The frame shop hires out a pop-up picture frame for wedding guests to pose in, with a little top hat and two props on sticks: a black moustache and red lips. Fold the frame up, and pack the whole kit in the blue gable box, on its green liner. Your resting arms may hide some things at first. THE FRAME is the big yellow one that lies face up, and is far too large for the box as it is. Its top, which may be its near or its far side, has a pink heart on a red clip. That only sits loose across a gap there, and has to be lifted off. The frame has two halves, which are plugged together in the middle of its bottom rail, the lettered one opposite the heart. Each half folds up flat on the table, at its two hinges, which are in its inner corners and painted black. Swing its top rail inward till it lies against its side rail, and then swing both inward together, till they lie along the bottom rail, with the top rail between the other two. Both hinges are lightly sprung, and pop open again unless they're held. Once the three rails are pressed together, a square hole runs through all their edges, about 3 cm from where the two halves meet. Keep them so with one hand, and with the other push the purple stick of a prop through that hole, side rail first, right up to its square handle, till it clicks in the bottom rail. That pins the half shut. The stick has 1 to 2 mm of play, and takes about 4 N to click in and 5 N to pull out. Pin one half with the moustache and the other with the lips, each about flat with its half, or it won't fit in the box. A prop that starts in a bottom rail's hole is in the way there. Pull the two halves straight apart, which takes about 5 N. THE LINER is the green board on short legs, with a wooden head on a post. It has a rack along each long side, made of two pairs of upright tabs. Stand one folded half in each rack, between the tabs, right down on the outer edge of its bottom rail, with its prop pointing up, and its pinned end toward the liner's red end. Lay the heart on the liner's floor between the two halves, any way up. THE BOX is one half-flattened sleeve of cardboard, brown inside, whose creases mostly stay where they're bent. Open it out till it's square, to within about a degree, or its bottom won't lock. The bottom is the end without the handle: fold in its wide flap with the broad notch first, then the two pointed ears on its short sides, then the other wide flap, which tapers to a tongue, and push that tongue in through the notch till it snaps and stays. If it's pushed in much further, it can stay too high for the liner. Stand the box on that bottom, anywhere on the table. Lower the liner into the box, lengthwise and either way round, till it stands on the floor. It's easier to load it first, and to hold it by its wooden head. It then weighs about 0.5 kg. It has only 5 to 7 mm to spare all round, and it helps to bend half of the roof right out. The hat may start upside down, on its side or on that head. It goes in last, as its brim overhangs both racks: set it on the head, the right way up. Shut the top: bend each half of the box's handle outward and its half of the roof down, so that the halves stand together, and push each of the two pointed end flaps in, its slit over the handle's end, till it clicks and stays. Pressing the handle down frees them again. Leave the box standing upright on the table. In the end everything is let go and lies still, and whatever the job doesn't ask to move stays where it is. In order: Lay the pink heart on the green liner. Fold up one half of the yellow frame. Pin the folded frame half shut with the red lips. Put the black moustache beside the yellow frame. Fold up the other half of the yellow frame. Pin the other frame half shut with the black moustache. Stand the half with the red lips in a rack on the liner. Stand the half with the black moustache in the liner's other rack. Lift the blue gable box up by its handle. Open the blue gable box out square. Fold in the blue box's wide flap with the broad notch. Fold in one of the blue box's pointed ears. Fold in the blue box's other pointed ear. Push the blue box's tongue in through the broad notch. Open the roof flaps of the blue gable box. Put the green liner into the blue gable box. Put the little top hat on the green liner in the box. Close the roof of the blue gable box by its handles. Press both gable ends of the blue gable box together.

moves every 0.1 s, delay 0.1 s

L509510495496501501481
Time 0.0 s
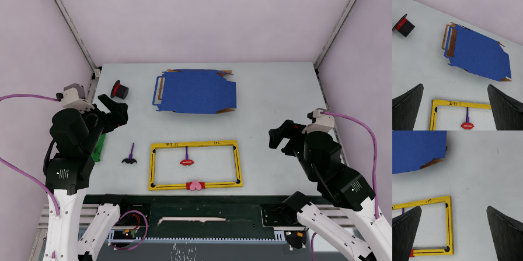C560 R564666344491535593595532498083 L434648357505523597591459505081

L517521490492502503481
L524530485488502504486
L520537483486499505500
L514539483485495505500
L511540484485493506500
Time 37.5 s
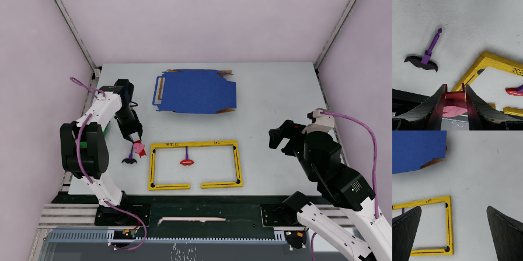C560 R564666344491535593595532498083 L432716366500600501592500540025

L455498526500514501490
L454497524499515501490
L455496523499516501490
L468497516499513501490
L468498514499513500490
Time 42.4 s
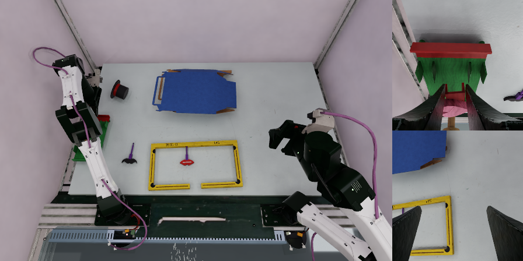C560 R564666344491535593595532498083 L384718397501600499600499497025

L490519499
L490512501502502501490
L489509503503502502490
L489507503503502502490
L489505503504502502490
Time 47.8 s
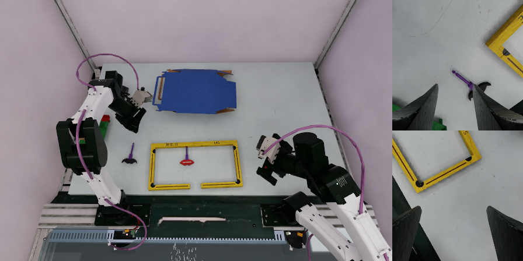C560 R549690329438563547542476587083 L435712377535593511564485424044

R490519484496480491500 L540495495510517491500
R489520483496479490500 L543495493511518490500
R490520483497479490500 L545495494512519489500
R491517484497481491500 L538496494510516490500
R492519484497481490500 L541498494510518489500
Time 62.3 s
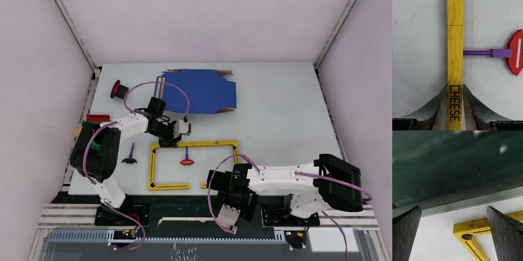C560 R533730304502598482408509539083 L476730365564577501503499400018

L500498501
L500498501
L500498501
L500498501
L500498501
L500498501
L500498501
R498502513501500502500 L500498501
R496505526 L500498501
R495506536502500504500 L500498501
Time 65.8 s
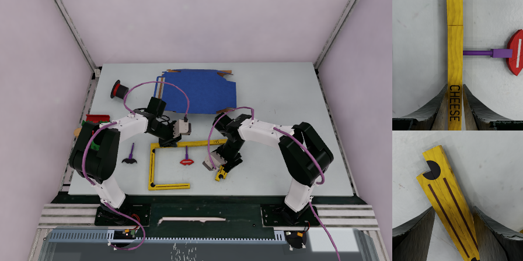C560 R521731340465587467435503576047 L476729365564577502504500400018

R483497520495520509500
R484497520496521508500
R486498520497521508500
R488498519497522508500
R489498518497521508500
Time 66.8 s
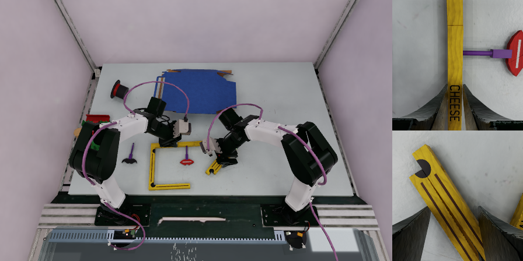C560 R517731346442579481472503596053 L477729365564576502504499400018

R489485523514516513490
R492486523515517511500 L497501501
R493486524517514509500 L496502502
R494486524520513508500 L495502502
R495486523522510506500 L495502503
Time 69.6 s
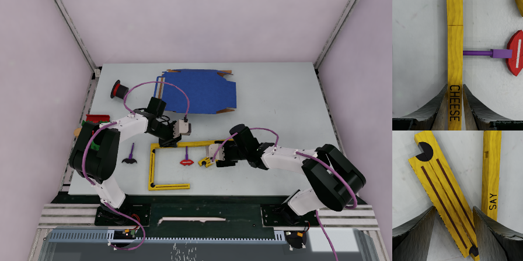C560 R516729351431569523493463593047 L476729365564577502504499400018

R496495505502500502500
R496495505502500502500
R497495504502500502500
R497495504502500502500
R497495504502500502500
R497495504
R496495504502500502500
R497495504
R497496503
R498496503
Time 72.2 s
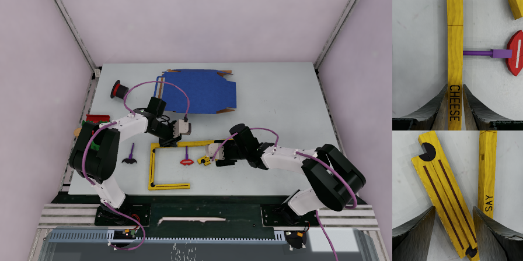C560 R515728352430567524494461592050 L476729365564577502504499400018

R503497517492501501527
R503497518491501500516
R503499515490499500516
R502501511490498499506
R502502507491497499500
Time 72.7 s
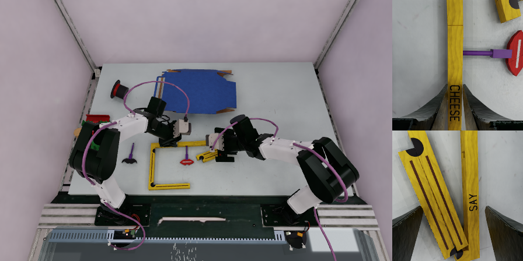C560 R516727360430568521498469595082 L476729365564577502504500400018

R502502501493497499500
R502502498495497499500
R504503497492497501500
R505505498487497504500
R505506498483496506500
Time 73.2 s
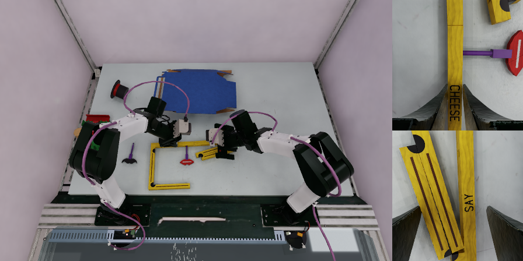C560 R516728362429569515498478597082 L476729365564577502504500400018

R505506497480496507500
R503505493482495507500
R502503491483495506500
R502501490486495505500
R501500491488496505500
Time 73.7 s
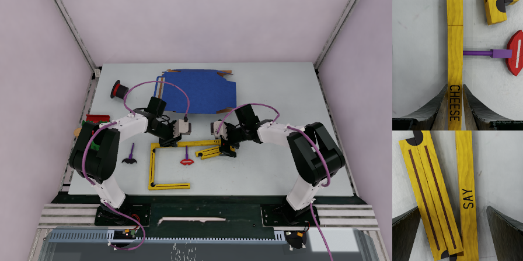C560 R518731363425566503499494600082 L476729365564577502504500400018

R501499492491496504500
R501498493493496504500
R500498494495496503500
R500497495496497502500
R499497495497497502500
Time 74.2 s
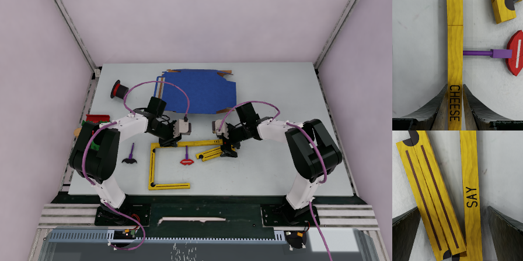C560 R518731362424564499498499600082 L476729365564577502504500400018

R499497495497497502500
R499497496497497502500
R500497496497498502500
R500497496497498502500
R500497496497497502500
R499497496497497502500
R499497496497497502500
R499497496497497502500
R500497496497498502500
R500497496497498502500
R499496496497498502500
R499497496497497502500
R499497496497497502460
R500496496497498502460
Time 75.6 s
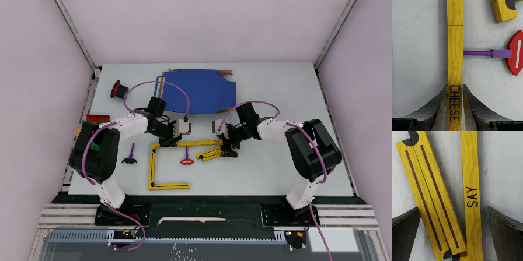C560 R518731362424564498498500600073 L476729365564577502504500400018

R500496497498498502460
R501497496497498502460
R500497496497498502460
R500497496497498502460
R500497496498498502490
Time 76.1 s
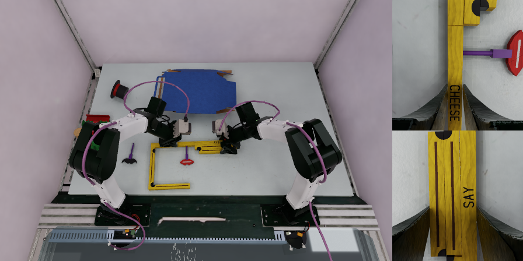C560 R518731362423564498498500600055 L476729365564577502504499400018

R500497496498498502490
R500497496497498502490
R500497496497498502490
R500497496498498502490
R500497496498498502490
R500497496497498502490
R500497496498498502490
R500497496498498502490
R500497496498498502490
R500497496497498502490
R500497496497498502490
R500497496498498502490
R500497496498498502490 L500500500500500500528
R500497496498498502490 L500500500500500500528
R500497496498498502490 L500500500500500500526
R499497496498498502490 L498501501
R499497496498498502490 L497502501
R499497496498498502490 L497502501
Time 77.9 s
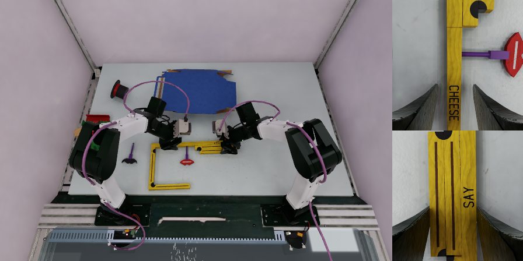C560 R518731362424564498497500600055 L477729365565576501503499400044

R498497497498498502490 L497502501
R498497496498498502490 L497502501
R498497497498498502490 L497502501
R498497497498498502490 L499487500500501502500
R498497497498498502490 L500472499501502502500
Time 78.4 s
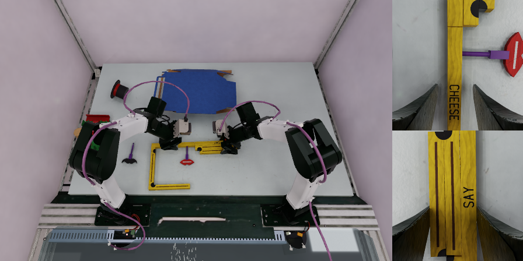C560 R519731362424564498497500600055 L477728364565576500503498400044

R498497497498499502490 L501464499501502502500
R497497497498499502490 L504464498505509504500
R497497497498499502490 L505469494508515507500
R497497497498499502490 L507477492509520510485
R497497497498499502490 L507483490510523513485
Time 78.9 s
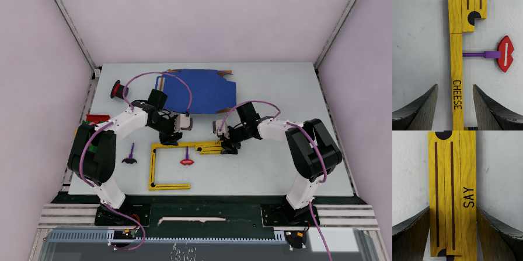C560 R519731362424564498497500600055 L480718364562578496491502400036

R497497497498499502490 L506487490511523514489
R498497497498499502490 L505491491511523514500
R498497497498499502490 L505496490510523515500
R498497498 L505499492510523515500
R497497498 L506502493510523515500
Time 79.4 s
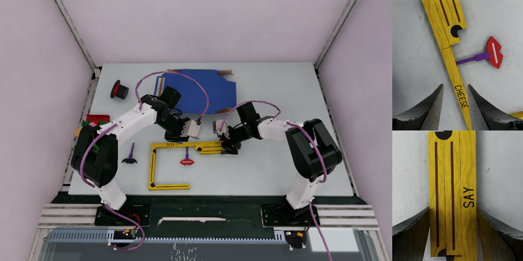C560 R519731361423564497497501600055 L486714360551585490463511408030

R498497499 L506504493510523516500
R505496502499496501490 L506504493510523516500
R512494506499494501490 L507503495510524515500
R519494509499492501490 L506503495511524515500
R523495509500490502490 L505502496511524515500
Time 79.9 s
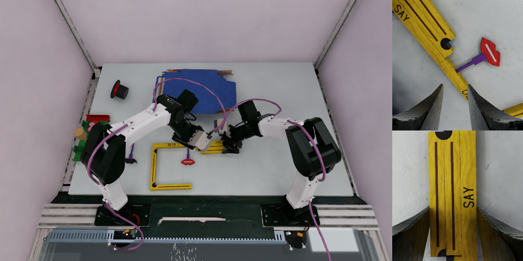C560 R522731364424564494495502600055 L492714357538591486440513421030

R523496506500489502490 L505503495511524515500
R522498503500487502490 L506502496511524515500
R521499501499487502490 L506504496511523516500
R520500500499486502490 L506504496511523516500
R513500495498489502490 L505505497511524516500
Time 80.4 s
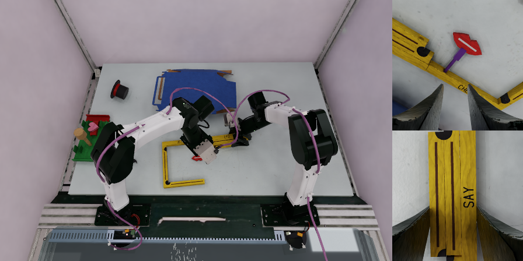C560 R532731370425565488485501599055 L498715354523597488419513443030

R506499490498492502490 L505506498512524515500
R501498487497494502490 L503508499512524515500
R498497487497496502490 L503510499512524515500
R498497489497497502490 L502513501510520514500
R498497491497498502490 L501514503509516511500
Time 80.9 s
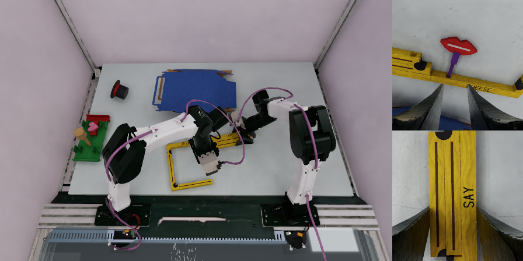C560 R534731371425564485481500598055 L502719350509599494405506468030

R498497491497498502490 L498512505508511509500
R498497491497498502490 L497510506507508506500
R497497491497498502490 L495511506505505505500
R497497492498498502490 L494514504504504506500
R498497492498498502490 L493516503503503506500
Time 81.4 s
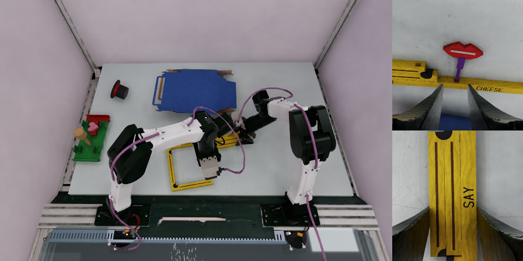C560 R534731370425564485480500598055 L504721351506600497403505477030

R497497492497498502490 L493515502503502506500
R497497492497498502490 L492514502503502505500
R497497492497498502490 L492513502503502505500
R497497492498498502490 L492511502503502505500
R497497492498498502490 L492508502502502505500
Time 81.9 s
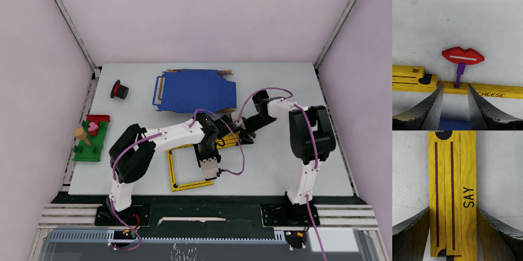C560 R534731370425564485480500598055 L504724351505600498403505477030

R497497493498499502490 L493507502502502505500
R497497493498499502490 L492507501502502506500
R497497493498499502490 L492507501502502506500
R497497493498499502490 L492506501502502505500
R497497493498499502490 L492505501502502505500
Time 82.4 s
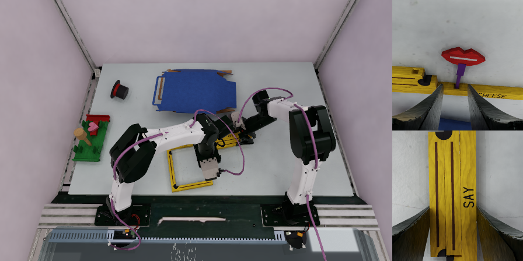C560 R534731370425564484480500598055 L504725351505600498403504477030

R497497493498499502490 L492505501502502505500
R497497493 L492505501502502505500
R498498494 L492505501502502505500
R498498495 L492505501503502505500
R498498496 L493505501502502505500
R498498497 L494504500502502504500
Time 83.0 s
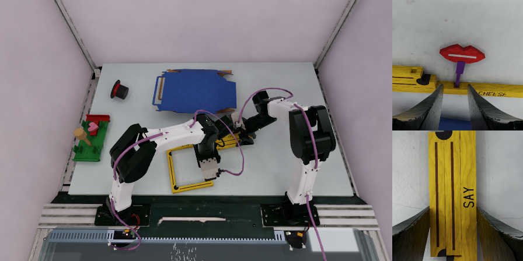C560 R534731369425564483479501598055 L503726351503600499403503478030

R498498497 L496503501501501503500
R498499497 L496502500
R498499497 L496502500
R498499497 L496502500
R499499498 L496502500
R499499498 L497502500
R499499498 L497502500
R499499498 L497502499
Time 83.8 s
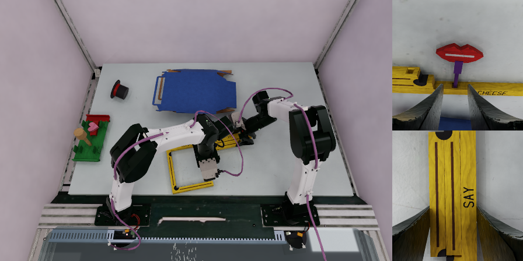C560 R534731369424563483479501598055 L502726352502600500402502478030

R499499498 L497501499
R499499498 L498501499
R499499498 L497501499
R499499498 L497501499
L497501499
L498501499
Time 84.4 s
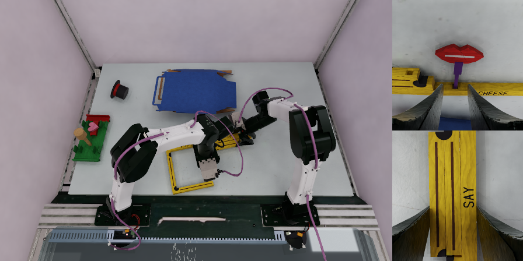C560 R534731369424563483479501598055 L502726352502600500402502478030

L498501499
L498501499
L498501499
L498501499
L498501499
L498500499
L498500499
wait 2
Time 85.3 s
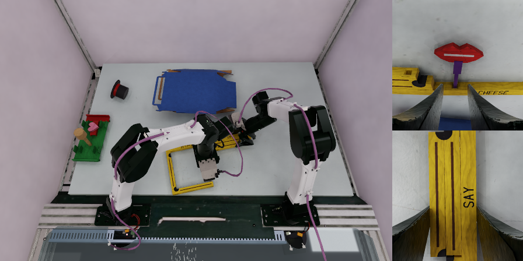C560 R533731368424562482479502598055 L502726352500600500402500478030

hold
L500503497
L500505495500501500500
L500506493
L503506494500502499500
L506504495501502498500
L507503497502502497500
L506502498502501497500
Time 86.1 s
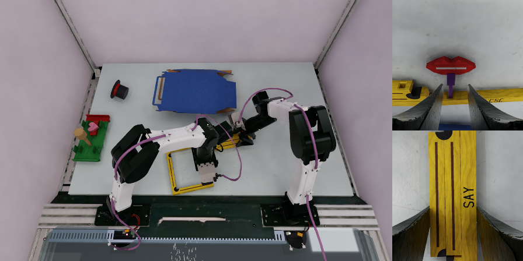C560 R533730368424562483479501598055 L500730348497600498402497481030

L506500501502500497500
L507497503502500496500
L507496504502500496500
L506496504502500496500
L505496503501500497500
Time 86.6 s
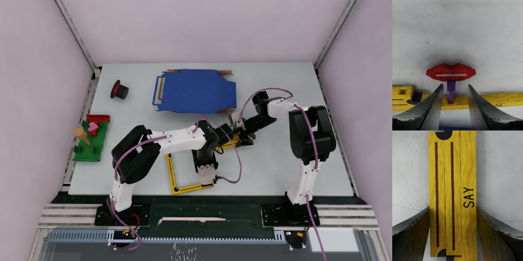C560 R533730368424562483479501598055 L501731348498600498402498481030

L505496503501500497500
L505495502501500497500
L506495502501500497500
L506495502501500497500
L506495502501500497500
L505495502501500497500
L505495502501500497500
L505495502501500497500
L505496502501500497500
L505495502501500497500
L505496502501500497500
L505496502
L505496502
L505496501
L505496501
L504496501
L504496502
L504496502
L504496501
L504496501
L504496501
L504496502
L504496502
L505496501
L506497500
L507497500501501498500
L507498501501502498500
L507498501
L506498502
L505498502
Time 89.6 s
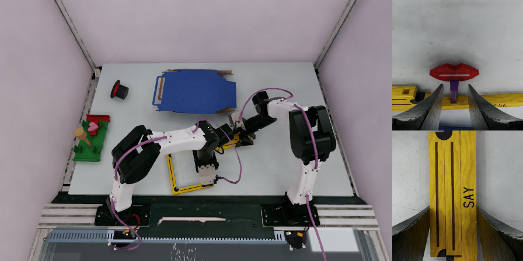C560 R533730368424562483479501598055 L502731348499600499402499483030

L505498502
L505498502
L505498502
L505498502
L505498502
L505498502
L504498502
L504498502
L503499501
L502499500
